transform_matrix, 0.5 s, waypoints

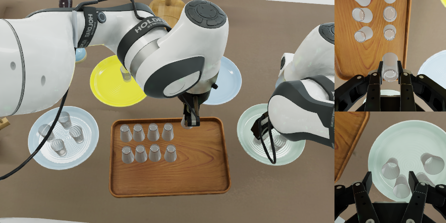R 378 -240 84, -3 9 -100, 63 -77 -9, 62. L 385 -42 110, 0 0 -100, 99 11 0, 27. Camera -16 3 850, 49 1 -87, 6 -100 2
right matrix: 0.779 0.626 -0.034 0.378 0.626 -0.774 0.094 -0.240 0.032 -0.094 -0.995 0.084; gripper: 0.062
left matrix: -0.108 0.994 -0.003 0.385 0.994 0.108 -0.001 -0.042 -0.001 -0.003 -1.000 0.110; gripper: 0.027

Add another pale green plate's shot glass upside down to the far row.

right matrix: 0.773 0.634 -0.028 0.378 0.634 -0.770 0.069 -0.240 0.022 -0.071 -0.997 0.083
left matrix: -0.106 0.994 -0.003 0.384 0.994 0.106 -0.001 -0.039 -0.001 -0.003 -1.000 0.103; gripper: 0.000
